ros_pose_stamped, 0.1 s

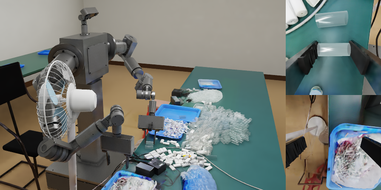R 407 -532 83, 0 -1 -100, 100 3 0, 96. L 454 -155 21, 8 -47 -88, -98 -18 0, 49. Camera 936 -1617 900, -32 88 -34, 94 34 0
right_pose: {position: {x: 0.4067, y: -0.5320, z: 0.0835}, orientation: {x: 0.698, y: 0.716, z: -0.005, w: 0.002}}
right_gripper: {position: 0.0958}
left_pose: {position: {x: 0.4541, y: -0.1555, z: 0.0210}, orientation: {x: 0.746, y: -0.620, z: 0.187, w: 0.157}}
left_gripper: {position: 0.0489}

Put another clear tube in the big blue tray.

right_gripper: {position: 0.0957}
left_pose: {position: {x: 0.4541, y: -0.1554, z: 0.0210}, orientation: {x: 0.745, y: -0.620, z: 0.187, w: 0.157}}
left_gripper: {position: 0.0400}
